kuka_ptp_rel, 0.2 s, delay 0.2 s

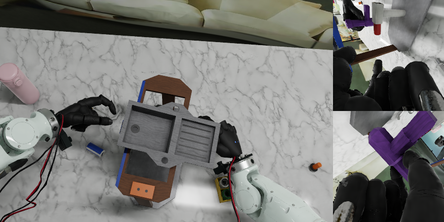R joints -48 -41 -2 -85 8 -15 -47, 471 -91 141, 13 99 0, -99 13 0, 21, tips 18 -134 185, 13 -161 183, -10 -138 116, 10 -132 107, 20 -121 92. L joints -5 -28 41 -97 -61 -9 -2, 462 150 203, -4 -100 -3, 72 -1 -70, 45, tips -12 127 195, -7 183 199, -10 135 108, 3 134 100, 19 124 93. Camera 168 -31 1122, 34 3 -94, 8 -100 0

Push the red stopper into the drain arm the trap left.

R: GRIP(0.0)
L: PTP_REL {A1 2.80, A2 -4.07, A3 -1.11, A4 3.86, A5 -7.45, A6 2.71, A7 -3.56}
L: GRIP(42.5)
